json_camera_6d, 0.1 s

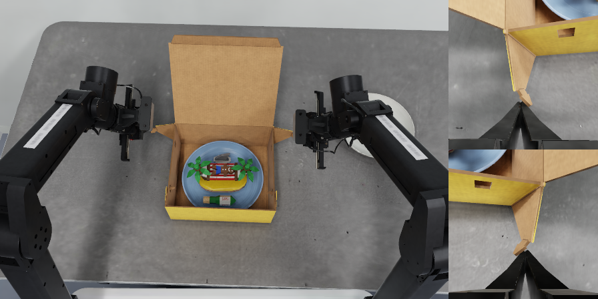R 181 -36 873, -39 10 91, 3 -99 13, 0. L -185 -50 880, 41 13 90, -4 99 -12, 0. Camera 848, 0 -45 -89
{"right": {"position": [0.181, -0.036, 0.873], "rotation": [-0.919, -0.078, -0.387, 0.031, -0.992, 0.126], "gripper": 0.000}, "left": {"position": [-0.185, -0.050, 0.880], "rotation": [0.911, -0.015, -0.411, -0.040, 0.992, -0.123], "gripper": 0.000}}

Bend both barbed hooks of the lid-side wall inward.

{"right": {"position": [0.174, -0.029, 0.869], "rotation": [-0.918, -0.081, -0.388, 0.038, -0.992, 0.119], "gripper": 0.000}, "left": {"position": [-0.179, -0.042, 0.874], "rotation": [0.911, -0.019, -0.412, -0.033, 0.992, -0.118], "gripper": 0.000}}
